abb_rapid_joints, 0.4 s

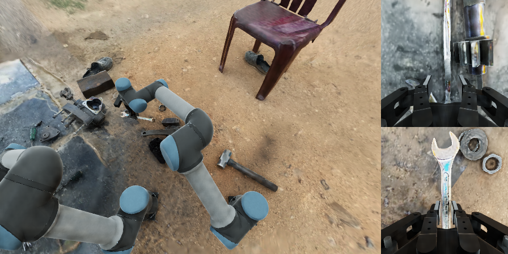R joints -138 -38 54 -106 -90 -39, 514 383 81, 0 0 -100, 99 -16 0, 17. L joints -103 -66 100 -124 -90 24, 8 873 99, 0 0 -100, 79 -61 0, 40. Camera -122 32 1072, 50 0 -87, 4 -100 2
T_ROB_R: MoveAbsJ [-138.0,-37.7,53.6,-105.8,-90.1,-38.8], vmax, fine, tool0;
T_ROB_R: g_MoveTo 17.3;
T_ROB_L: MoveAbsJ [-103.5,-65.8,100.0,-124.1,-90.1,24.3], vmax, fine, tool0;
T_ROB_L: g_MoveTo 40.0;

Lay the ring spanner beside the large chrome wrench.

T_ROB_R: g_MoveTo 0.0;
T_ROB_L: MoveAbsJ [-103.5,-64.3,101.0,-126.6,-90.1,24.3], vmax, fine, tool0;
